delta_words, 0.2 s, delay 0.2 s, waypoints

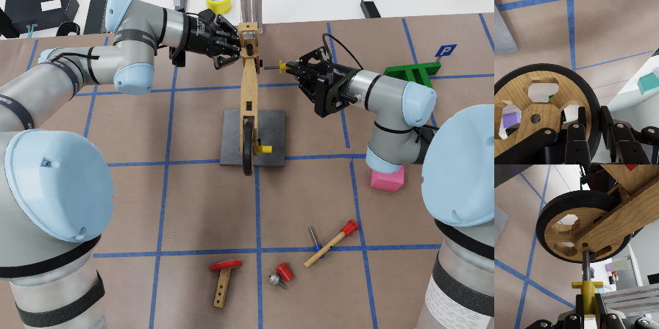R 73 640 541, -72 33 61, -2 -89 45, 14. L -36 632 596, 83 54 16, -3 -24 97, 18. Camera 801, -5 91 41, 100 6 0

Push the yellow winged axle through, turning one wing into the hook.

R left 13 down 1 tipaway 0 close 13 L away 1 tipaway 0 close 17
